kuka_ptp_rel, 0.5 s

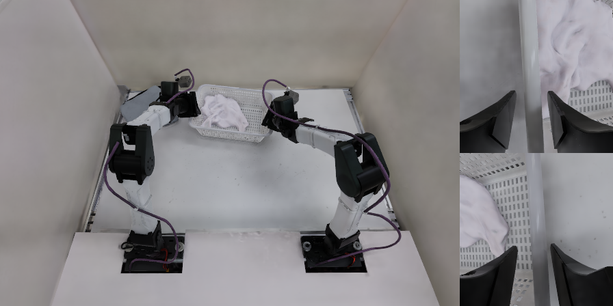R joints 23 109 72 -1 14 37, 481 -122 92, 79 8 -61, -18 -92 -35, 40. L joints -6 120 89 -9 16 -9, 543 197 84, 70 -35 -63, -20 -93 30, 40. Camera -113 43 857, 50 0 -87, 0 -100 0

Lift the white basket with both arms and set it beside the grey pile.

R: PTP_REL {A1 0.18, A2 -0.49, A3 -0.09, A4 -0.28, A5 0.30, A6 0.18}
R: GRIP(42.4)
L: PTP_REL {A1 0.22, A2 -0.37, A3 -0.11, A4 -0.27, A5 0.26, A6 0.17}
L: GRIP(41.9)
